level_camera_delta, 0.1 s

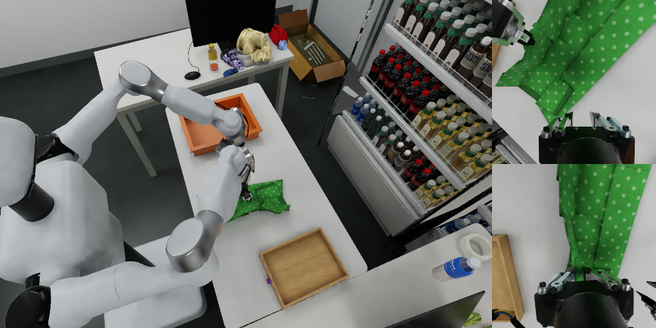R 12 1005 484, 23 97 2, -38 7 92, 12. L 19 1034 641, 32 94 -11, -78 33 53, 31. Camera 1131, 0 84 55, 100 0 0

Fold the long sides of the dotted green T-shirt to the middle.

R487532526500500500488 L502500542483480495501
